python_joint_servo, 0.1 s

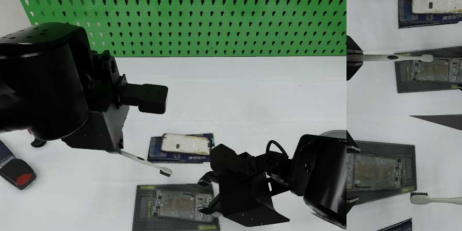R joints -28 -47 61 -113 -18 35 37, 360 -54 65, 9 66 -75, 99 -10 2, 61. L joints -70 46 -84 -117 -5 67 -82, 418 147 194, -4 -3 -100, -99 10 4, 10. Camera 131 26 580, 70 -2 -71, -2 -100 1
right.servo_j([-0.482, -0.821, 1.070, -1.965, -0.317, 0.612, 0.642])
right.gripper.move(0.061)
left.servo_j([-1.222, 0.808, -1.462, -2.050, -0.094, 1.174, -1.431])
left.gripper.move(0.010)

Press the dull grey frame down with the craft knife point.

right.servo_j([-0.425, -0.916, 1.036, -1.925, -0.348, 0.459, 0.660])
right.gripper.move(0.045)
left.gripper.move(0.003)
